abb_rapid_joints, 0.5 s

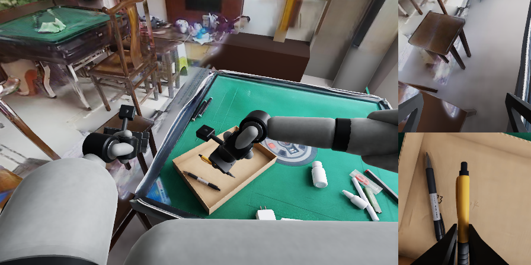R joints -47 30 -73 -101 67 50 19, 433 15 75, 23 31 -92, 80 -60 0, 12. L joints 15 41 8 -131 39 55 19, 519 311 104, 74 14 -66, 1 -98 -20, 89. Torso joints 637. Base. Camera 59 57 605, 70 2 -72, 2 -100 -1
T_ROB_R: MoveAbsJ [-47.4,30.0,-73.1,-101.5,66.9,50.3,18.6], vmax, fine, tool0;
T_ROB_R: g_MoveTo 11.9;
T_ROB_L: MoveAbsJ [14.7,40.7,7.6,-130.7,38.6,55.3,19.2], vmax, fine, tool0;
T_ROB_L: g_MoveTo 89.3;
Set_torso [636.7];
Set_base [0.0,0.0,0.0];

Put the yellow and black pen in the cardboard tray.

T_ROB_R: MoveAbsJ [-44.3,25.7,-73.4,-95.7,62.4,48.8,17.1], vmax, fine, tool0;
T_ROB_R: g_MoveTo 0.0;
Set_base [-0.1,-0.1,0.0];
